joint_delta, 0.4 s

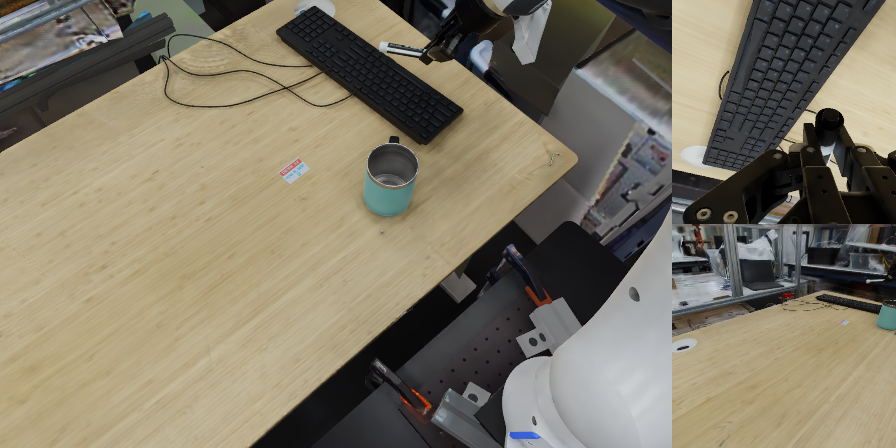R joints -18 23 -15 -123 62 145 -113, 535 -282 173, 41 22 -89, -47 88 0, 17. Camera 117 286 842, 35 -29 -89, -64 -77 0

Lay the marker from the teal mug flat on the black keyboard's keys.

R439612564553726533348484
